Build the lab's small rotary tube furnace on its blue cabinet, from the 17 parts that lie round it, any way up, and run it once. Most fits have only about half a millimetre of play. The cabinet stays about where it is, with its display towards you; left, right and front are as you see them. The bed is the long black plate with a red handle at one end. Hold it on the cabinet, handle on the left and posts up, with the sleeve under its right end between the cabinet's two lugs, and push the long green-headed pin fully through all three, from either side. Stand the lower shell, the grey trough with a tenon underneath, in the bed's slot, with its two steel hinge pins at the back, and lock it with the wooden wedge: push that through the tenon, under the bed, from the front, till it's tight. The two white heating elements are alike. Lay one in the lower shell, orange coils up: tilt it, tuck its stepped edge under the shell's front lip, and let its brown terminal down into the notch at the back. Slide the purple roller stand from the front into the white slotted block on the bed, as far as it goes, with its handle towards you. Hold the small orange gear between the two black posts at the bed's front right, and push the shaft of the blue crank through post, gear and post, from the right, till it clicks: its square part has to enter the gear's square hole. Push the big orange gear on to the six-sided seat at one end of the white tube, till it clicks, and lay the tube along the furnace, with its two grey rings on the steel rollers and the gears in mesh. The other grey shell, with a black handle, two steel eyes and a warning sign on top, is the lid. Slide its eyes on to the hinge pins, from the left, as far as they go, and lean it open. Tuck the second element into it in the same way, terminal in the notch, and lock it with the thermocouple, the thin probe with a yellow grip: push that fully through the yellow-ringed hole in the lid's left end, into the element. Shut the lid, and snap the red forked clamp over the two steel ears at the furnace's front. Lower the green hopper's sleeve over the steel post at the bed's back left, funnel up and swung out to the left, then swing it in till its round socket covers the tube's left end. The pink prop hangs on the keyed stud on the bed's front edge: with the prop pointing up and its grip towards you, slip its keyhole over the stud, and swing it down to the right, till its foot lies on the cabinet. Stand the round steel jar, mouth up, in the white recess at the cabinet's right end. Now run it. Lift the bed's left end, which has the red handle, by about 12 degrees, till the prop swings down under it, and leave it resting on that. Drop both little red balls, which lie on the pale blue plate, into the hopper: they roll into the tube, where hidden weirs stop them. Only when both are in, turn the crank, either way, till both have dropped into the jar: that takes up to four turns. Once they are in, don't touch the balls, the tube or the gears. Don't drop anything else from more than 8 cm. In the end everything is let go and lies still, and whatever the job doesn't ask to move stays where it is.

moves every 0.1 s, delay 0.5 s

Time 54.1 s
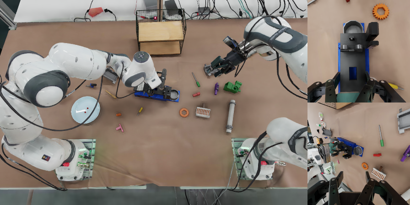C570 R574701361440578480579561501060e618592270 L497749362514599498481501402065e409612314

L501507499
L500507499
L500507499
L500507499
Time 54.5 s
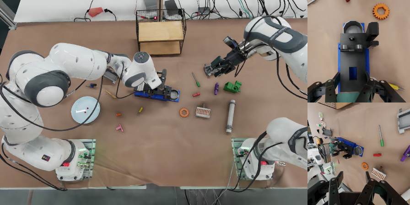C570 R574701361440578480579561501060e618592270 L497749362514599499481501402065e410613314

L500507499
L500506499
L500506499
L500506499
L500506499
L500506499
L500506499
L500506499
R499505503501499497490 L500506499
R499510506501498494490 L500506499
R499522512502495489490 L500506499
R499531516501493486500 L500506499
R495537521500492484500 L500506499
R491536523499492487500 L500506499
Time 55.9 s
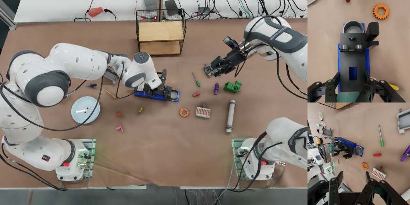C570 R574702361440578480579561501060e618592270 L497749362514599499481502402065e410613314

R485522521499495496500e588507572 L500506499
R481513518498497503500 L500506499
R484520518498497500500 L500506499
R489532519499495492500 L500506499
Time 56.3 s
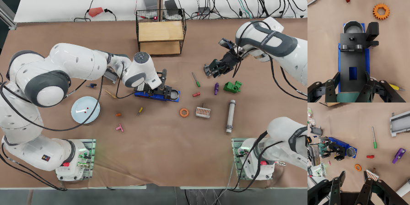C570 R576710362455587480588548507050e620592274 L497749362514599499481502402065e410613314

R486531515499495491500 L500506499
R483537514499494489500 L500506499
R486541516499493486500 L500506499
R489536516500494488500 L500506499
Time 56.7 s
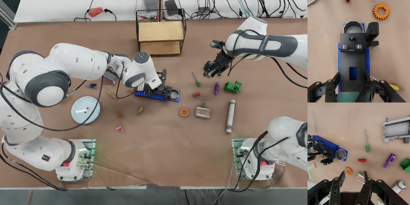C570 R576718367467592478592536513050e637593290 L497749362514599499481502402065e410613314

R490538514499494487500 L500506499
R493538511499494487500 L500506499
R496537511499494487500 L500506499
R494529508499496490500 L500506499
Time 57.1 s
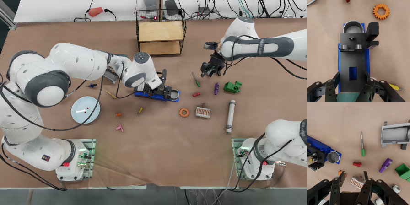C570 R575727371480595476595525519050e645599304 L497749362514599499481502402065e410613314

R495526505499497492500 L500506499
R497523503499497492500 L500506499
R499521502500497492500 L500506499
R498519502500497493500 L500506499
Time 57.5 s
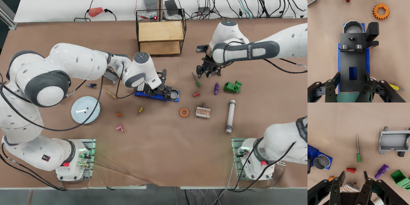C570 R574737374494597476596512526050e643606315 L497749362514599499481502402065e410613314

R497515502500498494500 L500506499
R497514501500499496500 L500506499
R498515501501499497500 L500506499
R499516500501499497500 L500506499
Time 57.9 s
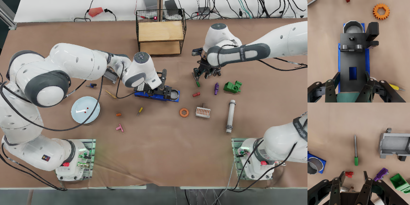C570 R574743375502597475596506529050e640610320 L497749362514599499481502402065e410613314

R498517500 L500506499
R497516500 L500506499
R496514500 L500506499
R495512502 L500506499
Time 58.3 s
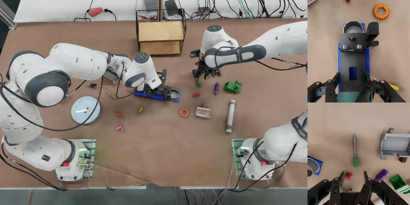C570 R574746375506596474595503531050e639612322 L497749362514599499481502402065e410613314

R495510502 L500506499
R495509503 L500506499
R495509503 L500506499
R495508502 L500506499
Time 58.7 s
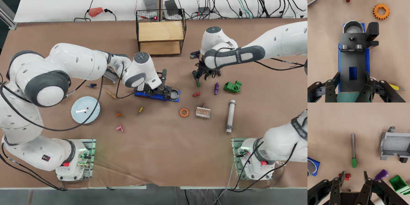C570 R575748374507596474595502531050e639613323 L497749362514599499481502402065e410613314

R496506501 L500506499
R498503502 L500506499
R500501502 L500506499
R501499502 L500506499
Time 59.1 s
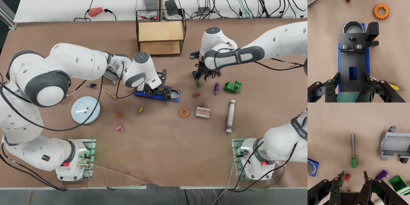C570 R574749374508596474595501531050e638614324 L497749362514599499481502402065e410613314

L500506499
R501498499 L500506499
R501499498 L500506499
R501499498 L500506499
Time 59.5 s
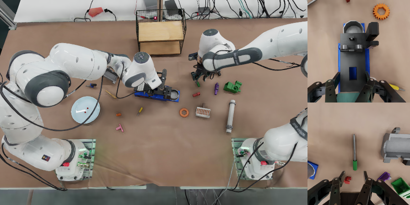C570 R573751374508596475595500532050e638615325 L497749362514599499481502402065e410613314

R501499498 L500506499
R501499498 L500506499
R501499498 L500506499
R501499498 L500506499
R500503496497500499500 L500506499
R499508494495500498500 L500506499
R499513492495500498500 L500506499
R498517494495501499500 L500506499
R498519496497501499500 L500506499
R499519498 L500506499
R499516500 L500506499
